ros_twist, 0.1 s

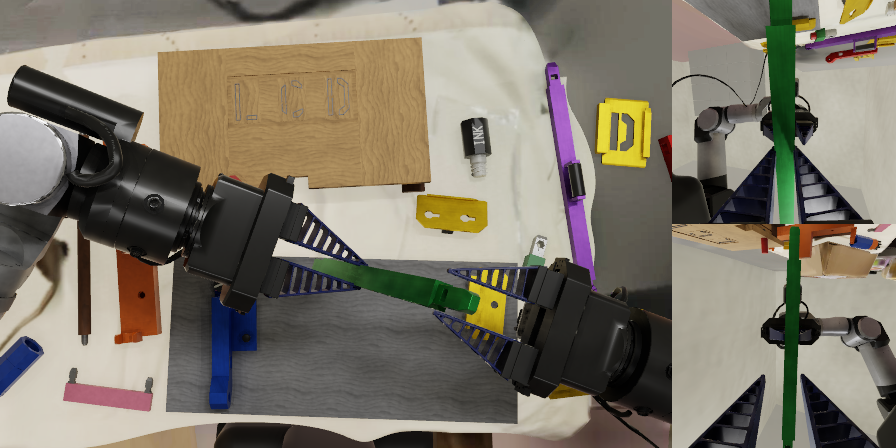R 293 -114 216, 35 94 -3, -94 34 -4, 37. L 311 -28 202, -30 -90 -31, 95 -31 0, 19. Camera 304 1 749, 10 -3 -100, 0 -100 3

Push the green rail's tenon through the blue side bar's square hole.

right_twist: {linear: {x: -0.004, y: 0.026, z: -0.008}, angular: {x: 0.13, y: 0.00, z: 0.08}}
right_gripper: {position: 0.037}
left_twist: {linear: {x: 0.000, y: 0.000, z: 0.000}, angular: {x: 0.00, y: 0.00, z: 0.00}}
left_gripper: {position: 0.000}
